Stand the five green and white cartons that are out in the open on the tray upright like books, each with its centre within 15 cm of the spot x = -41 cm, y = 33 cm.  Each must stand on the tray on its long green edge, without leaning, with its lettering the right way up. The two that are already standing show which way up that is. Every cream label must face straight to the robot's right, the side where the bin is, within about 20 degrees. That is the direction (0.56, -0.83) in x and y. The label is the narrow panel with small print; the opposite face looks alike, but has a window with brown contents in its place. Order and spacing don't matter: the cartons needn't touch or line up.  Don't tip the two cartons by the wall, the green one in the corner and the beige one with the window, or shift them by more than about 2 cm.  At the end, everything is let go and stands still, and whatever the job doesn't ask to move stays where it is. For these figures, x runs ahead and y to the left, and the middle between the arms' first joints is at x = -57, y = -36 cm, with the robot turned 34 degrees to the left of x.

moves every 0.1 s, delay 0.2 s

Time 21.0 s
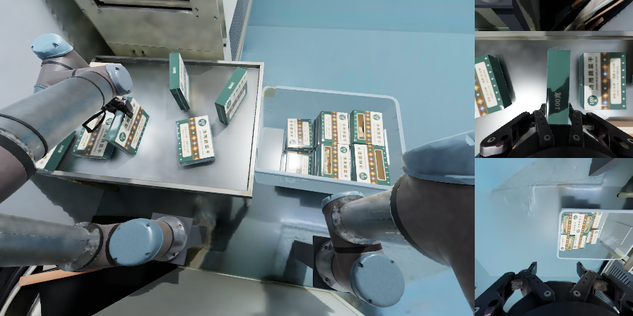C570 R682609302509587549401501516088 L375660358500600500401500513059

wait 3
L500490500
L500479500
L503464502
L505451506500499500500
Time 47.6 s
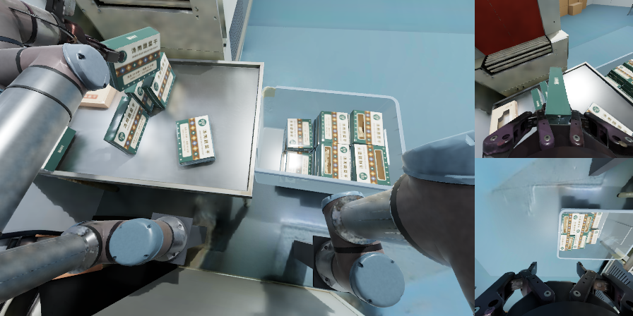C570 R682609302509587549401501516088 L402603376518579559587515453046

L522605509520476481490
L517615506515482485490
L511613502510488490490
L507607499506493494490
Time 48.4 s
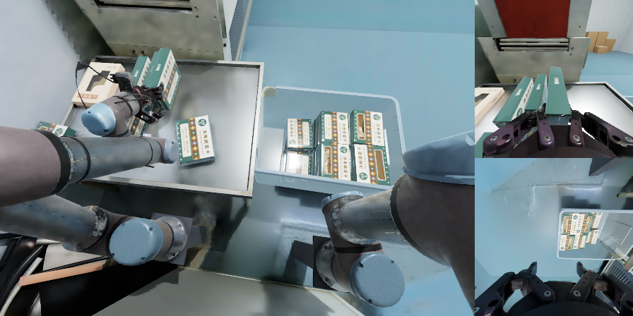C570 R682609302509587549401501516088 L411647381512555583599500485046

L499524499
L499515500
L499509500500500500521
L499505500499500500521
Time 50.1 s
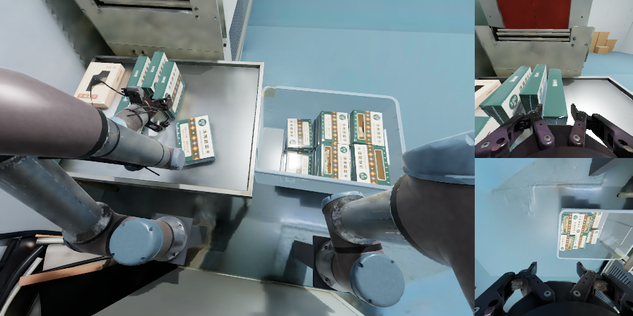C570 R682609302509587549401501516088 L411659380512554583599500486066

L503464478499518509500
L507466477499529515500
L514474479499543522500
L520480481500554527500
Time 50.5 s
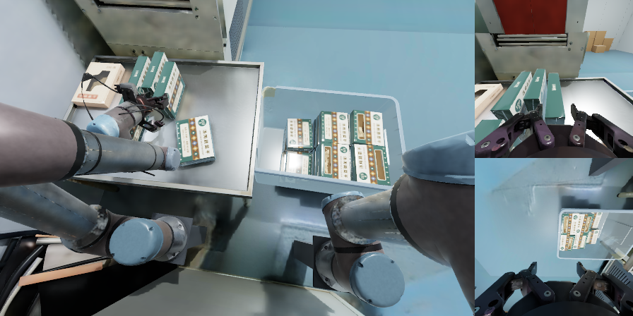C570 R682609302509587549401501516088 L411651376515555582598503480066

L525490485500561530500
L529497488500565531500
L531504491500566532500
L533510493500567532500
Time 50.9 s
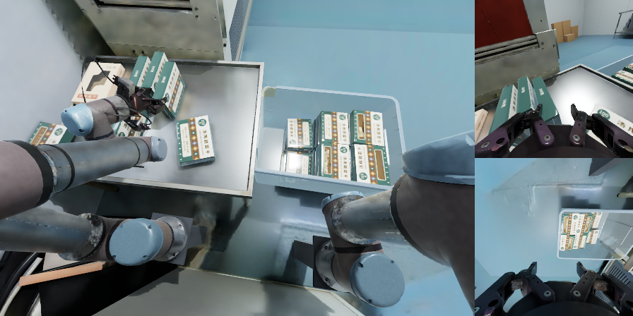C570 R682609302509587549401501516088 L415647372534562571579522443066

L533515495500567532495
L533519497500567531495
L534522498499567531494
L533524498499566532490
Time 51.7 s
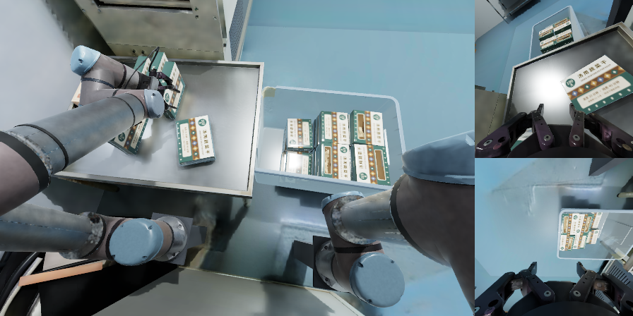C570 R682609302509587549401501516088 L431655371545587520470536412058

L525525497498564532500
L522522496498561530500
L516516496499551526500
L511511497499542521500
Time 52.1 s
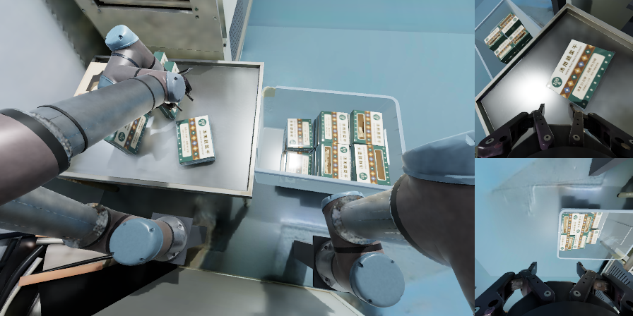C570 R682609302509587549401501516088 L437662370524597500421520442056

L507506498499529514500
L504503498499518509500
L502502499500510505500
L501501499500505503500
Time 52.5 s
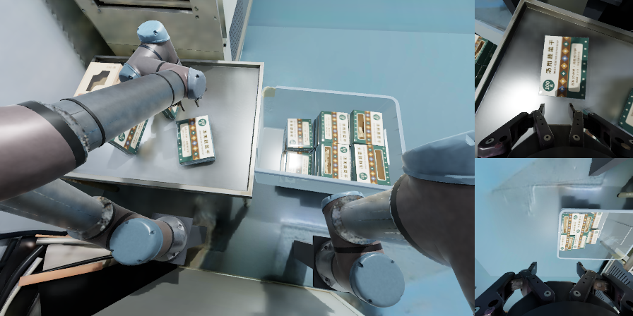C570 R682609302509587549401501516088 L441666369505600494403503475056

hold
hold
hold
hold
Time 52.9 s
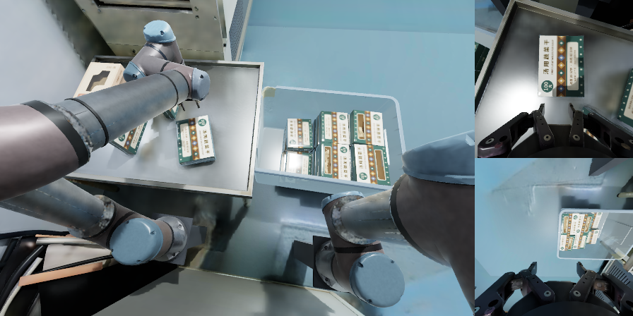C570 R682609302509587549401501516088 L441666369501600494402500481056

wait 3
L500512500
L500523500
L501535500
L501543500
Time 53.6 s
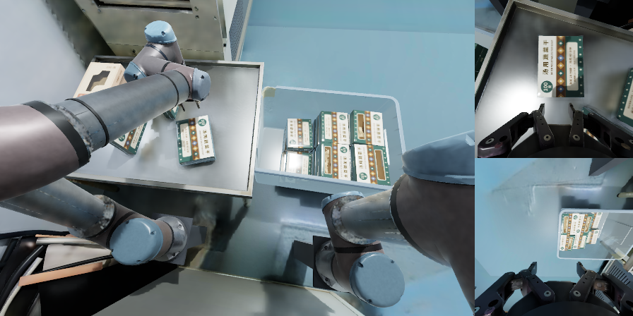C570 R682609302509587549401501516088 L441667369501600493402499482056

L501545499
L500544499
L501537496
L502531493
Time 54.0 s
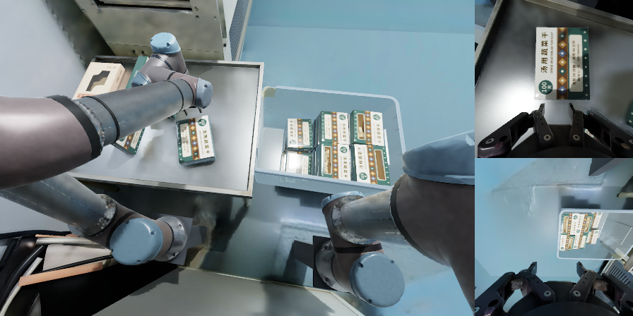C570 R682609302509587549401501516088 L441676369501600493402500482056

L506521488498504500500
L511514483497507500500
L516508476494511499500
L520505470492515499500
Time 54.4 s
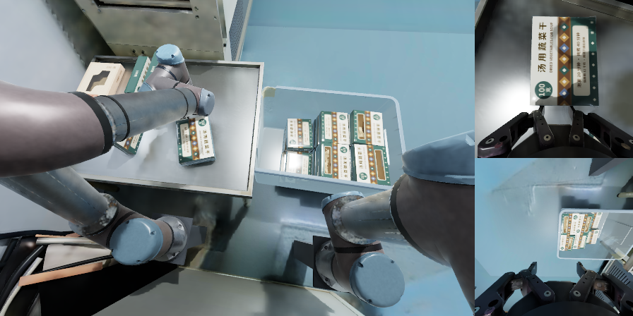C570 R682609302509587549401501516088 L441683367501600493402499482056

L523503463489518499500
L525501458488520499500
L523501453490520500500
L520500450492519500500
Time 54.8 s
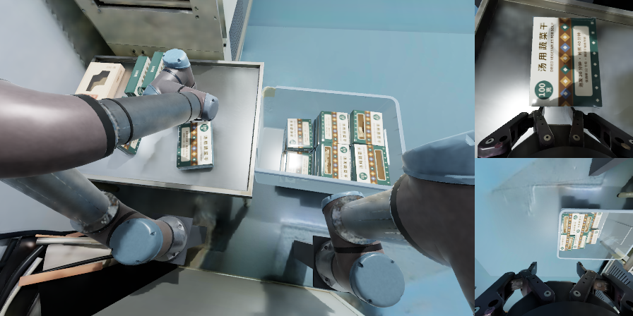C570 R682609302509587549401501516088 L446685361500599487400499494056

L513500452495514500500
L506500456497509500500
L502500465499505500500
L500499472
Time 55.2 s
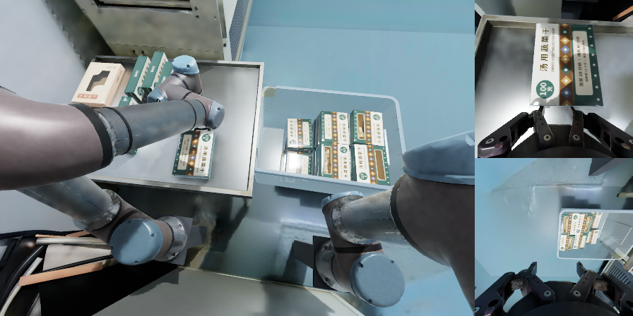C570 R682609302509587549401501516088 L450685349497598480400499509056

L500499482
L500499489
L500499495
L500501495
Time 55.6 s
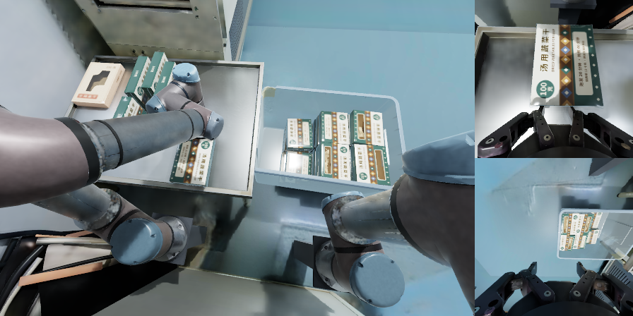C570 R682609302509587549401501516088 L451685342497598480401499512056

L500501495
L500501496
L500501496
L500501496
L500498498499497502500
L500494500499494504500
L499490500499493507500
L499486500500492509500
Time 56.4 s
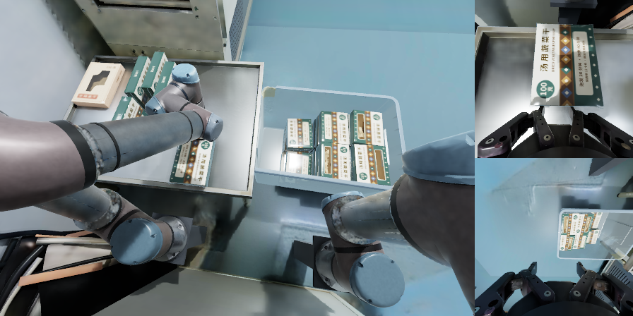C570 R682609302509587549401501516088 L451685342496598481401499511056

L499483499500492513500
L498482498500492516500
L497482497499492520500
L496483496499492522500
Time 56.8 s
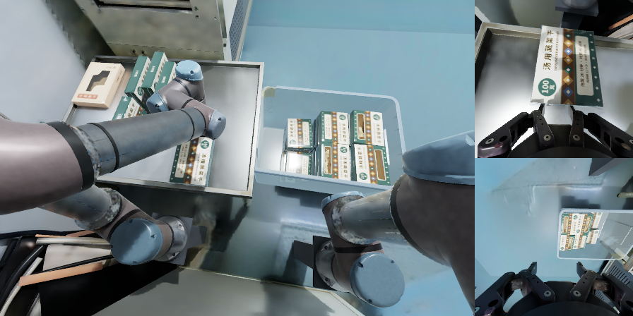C570 R682609302509587549401501516088 L450682343491598480400492505056

L495484496498491525500
L495486496498490526500
L494487495497490527500
L494487494497489527500
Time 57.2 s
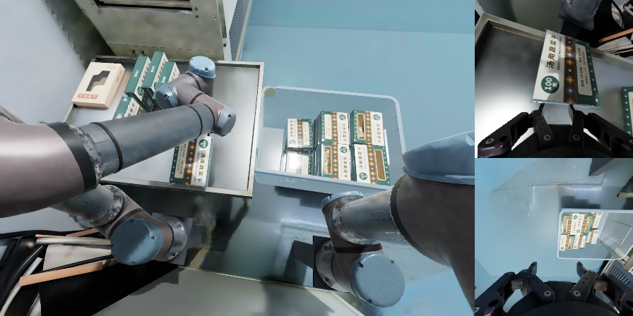C570 R682609302509587549401501516088 L450678342475595479403474498056

L494487492494493527500
L494487490491497527500
L494488489488502526500
L494489487486507526500
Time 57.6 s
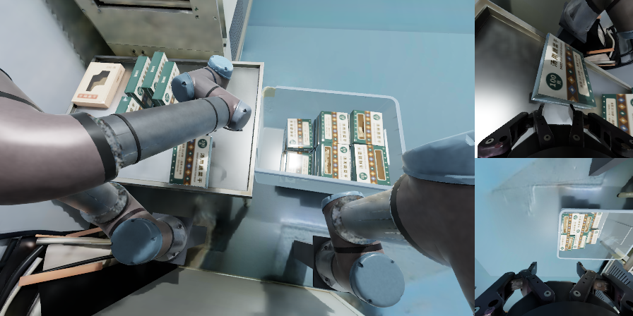C570 R682609302509587549401501516088 L448675341457586474412454492056

L496484488487510525507
L498480490488512525507
L499472488495508526515
L501465487503504527515
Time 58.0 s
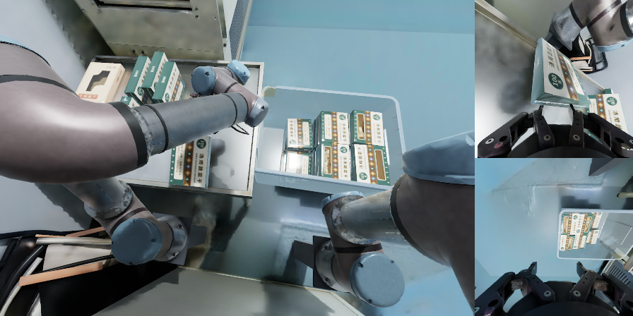C570 R682609302509587549401501516088 L447671339438572468424435501056

L502461485513497527514
L503459480520491526513
L504463475528486523505
L505466471534483519505
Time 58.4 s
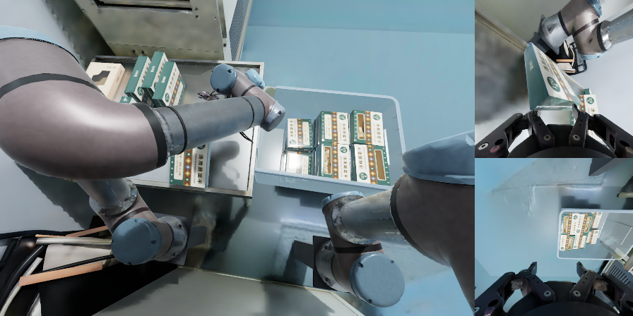C570 R682609302509587549401501516088 L446665336424558470438422505071

L507471468538482516500
L507476465540482514500
L509481464542482514492
L510485464542481514492
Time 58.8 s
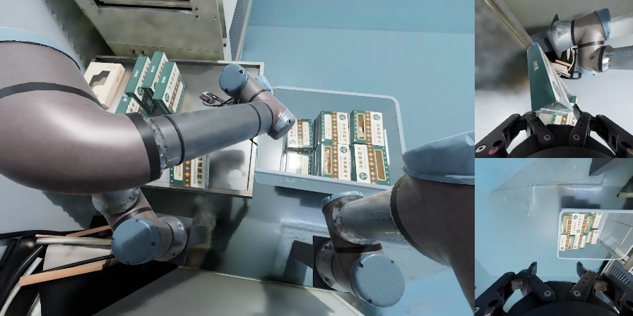C570 R682609302509587549401501516088 L448656329417550474456414475076

L512487464542481514483
L513489464542481515483
L512491468538484513482
L511493472534486512482
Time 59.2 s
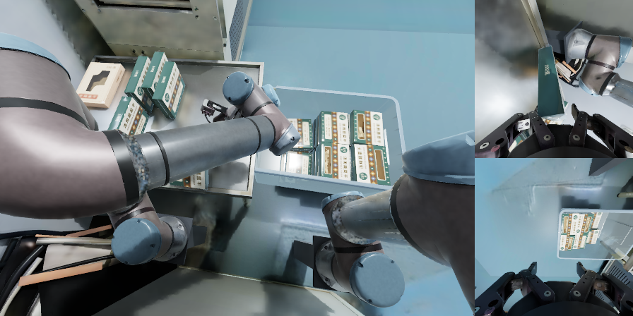C570 R682609302509587549401501516088 L450652320415548479472425441068

L508494480524491508460
L506496488515494505460
L503497494508497503460
L502497497504498501460
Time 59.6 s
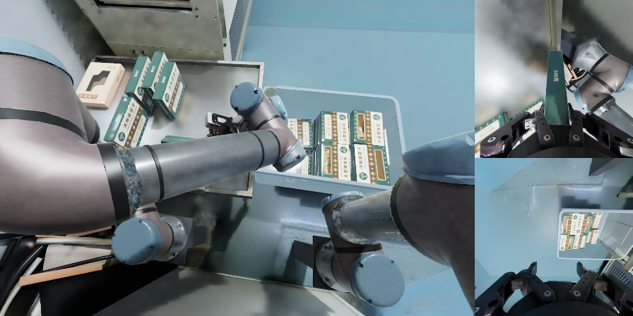C570 R682609302509587549401501516088 L453650314413545482487443419050

L501498499502499501460
L501499500501499500460
L501499500501500500460
hold
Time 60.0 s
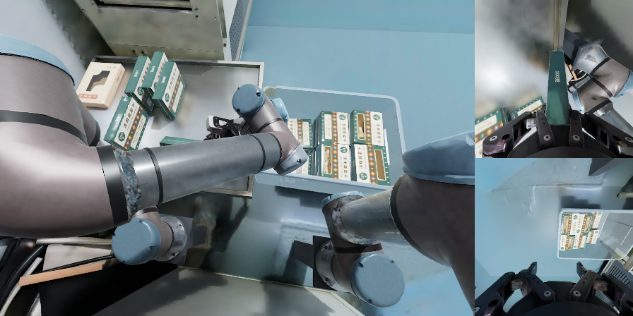C570 R682609302509587549401501516088 L453649313412544482490446416046

hold
L501490504502499498490
L501481509503497497490
L494469520509491492490
L487461529514485487490
L478459539522477481490
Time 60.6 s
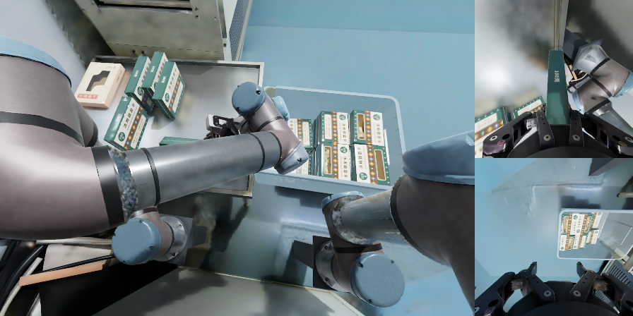C570 R682609302509587549401501516088 L453647313413546482490448415046

L472459547527471476490
L469466550533464471490
L468472552536460468490
L470482550539456466490
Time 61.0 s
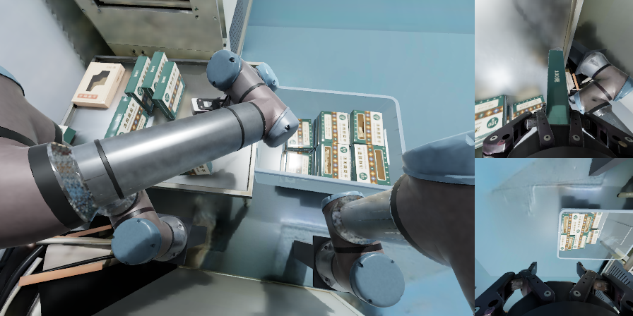C570 R682609302509587549401501516088 L449638322424560477499463407046

L472489548540454465490
L475497545541452465490
L477504543541450465490
L479510542542449465490
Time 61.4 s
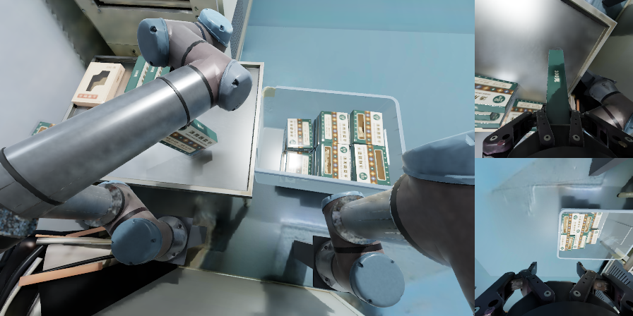C570 R682609302509587549401501516088 L442633334453585478526490404046

L480515542542449465490
L478520543542449467490
L476524544541450468490
L472530545540451470490
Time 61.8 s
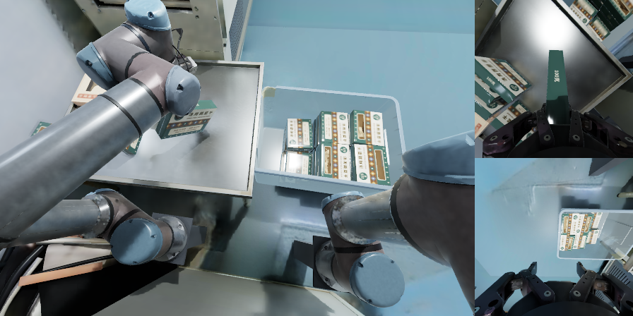C570 R682609302509587549401501516088 L437636344486599498563508423046

L469536546538453472490
L470543540533459476490
L472547534528466480490
L478547522521475486490
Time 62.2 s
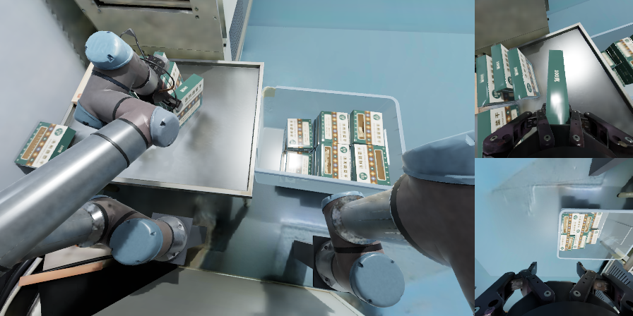C570 R682609302509587549401501516088 L432643356505595530590508458046

L484544513515483491490
L490536506509489495490
L494529502505494497490
L496520501502497499490
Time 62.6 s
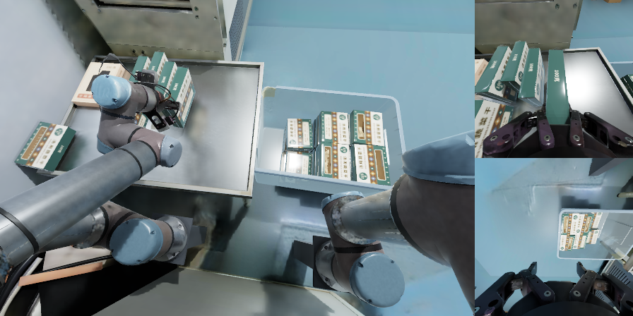C570 R682609302509587549401501516088 L427654362508587549598501482046

L498513500
L499508500500499500521
L499505499500500500521
L499504499500500500521
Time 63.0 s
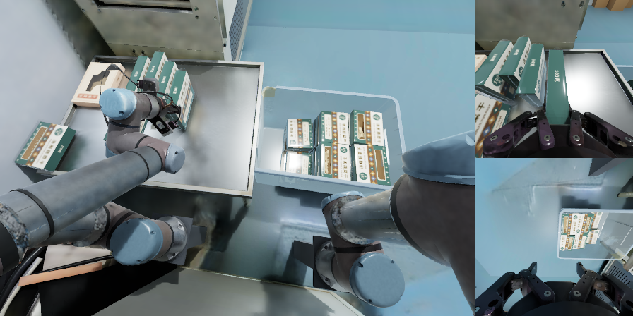C570 R682609302509587549401501516088 L426659363508585552599500485046

L499503499500500500521
L499502499500500500514
hold
hold
